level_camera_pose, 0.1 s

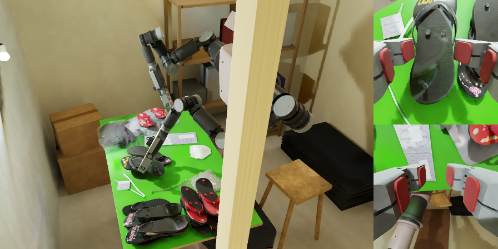R -93 971 1575, 34 92 -18, 0 19 98, 44. L -210 1064 1206, -44 89 11, 26 1 96, 51. Camera 1120, 0 56 83, 100 0 0
R477743644534592482500519598044 L447766551456589511526501596051

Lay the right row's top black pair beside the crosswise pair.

R477743644534592482500519598046 L448766552457589512527501596002
